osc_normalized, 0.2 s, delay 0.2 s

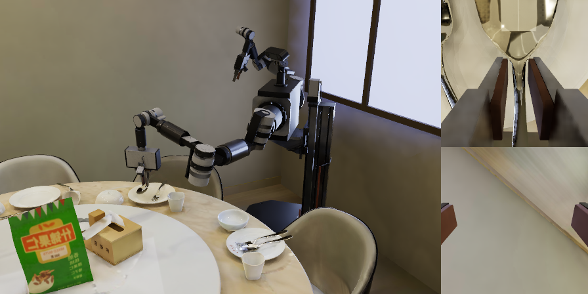R 449 -440 309, 32 0 -95, 1 100 0, 74. L 505 713 56, 2 -9 -100, 99 10 1, 13. Base. Head 46 34. Camera -357 2207 843, 31 -89 -34, -95 -33 0

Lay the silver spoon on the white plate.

[0.000, 0.000, 0.000, 0.000, 0.000, 0.000, -1.00, -0.002, 0.003, -0.051, 0.000, 0.000, 0.000, 0.28, 0.000, 0.000, 0.000, 0.000, 0.000]
